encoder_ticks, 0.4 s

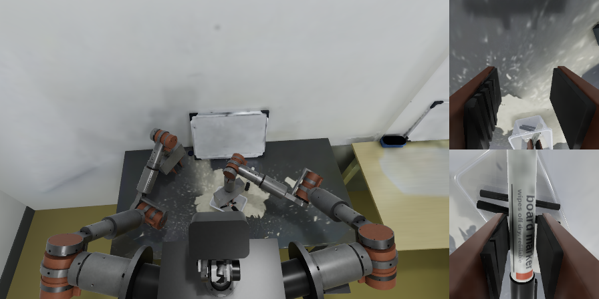R joints -43 93 40 -71 35 102 29, 374 -41 54, 0 0 -100, 55 -84 -1, 19. L joints -126 -105 102 -87 -4 119 -84, 521 210 143, 1 -15 -99, 78 -61 10, 35. Camera -132 -4 1270, 56 -2 -83, -3 -100 0
1555,3106,2498,1242,2442,3211,2379,19,613,857,3207,1061,1999,3404,1087,35

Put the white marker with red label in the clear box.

1549,3106,2494,1244,2440,3204,2378,6,613,857,3207,1061,1999,3404,1087,35
